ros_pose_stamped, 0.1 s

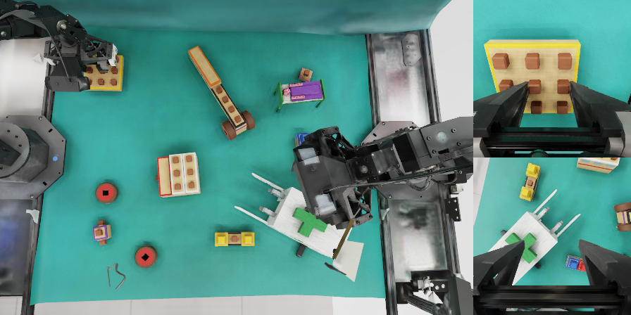R -96 -158 277, -13 41 -90, 95 30 0, 65. L 230 314 39, -1 1 -100, 0 100 1, 45. Camera -145 -12 826, 18 -5 -98, 0 -100 5
right_pose: {position: {x: -0.0955, y: -0.1576, z: 0.2770}, orientation: {x: -0.578, y: -0.786, z: -0.131, w: 0.178}}
right_gripper: {position: 0.0649}
left_pose: {position: {x: 0.2303, y: 0.3144, z: 0.0388}, orientation: {x: 0.002, y: -1.000, z: -0.004, w: 0.006}}
left_gripper: {position: 0.0452}

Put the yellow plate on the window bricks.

right_pose: {position: {x: -0.0955, y: -0.1576, z: 0.2770}, orientation: {x: -0.577, y: -0.786, z: -0.131, w: 0.178}}
right_gripper: {position: 0.0654}
left_pose: {position: {x: 0.2120, y: 0.3046, z: 0.0696}, orientation: {x: 0.003, y: -1.000, z: 0.010, w: -0.012}}
left_gripper: {position: 0.0000}
